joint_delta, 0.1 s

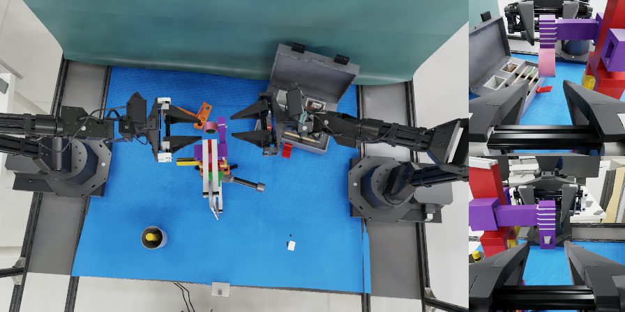R joints -22 -7 41 -47 -47 41, 73 -12 300, -14 99 0, 99 14 -4, 37. L joints 10 -26 54 8 -21 -9, 61 82 286, 14 -98 -13, -99 -15 4, 36. Camera -195 -21 1047, 25 1 -97, 8 -100 1

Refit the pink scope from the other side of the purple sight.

R511517480508509494499 L496522486484489517499
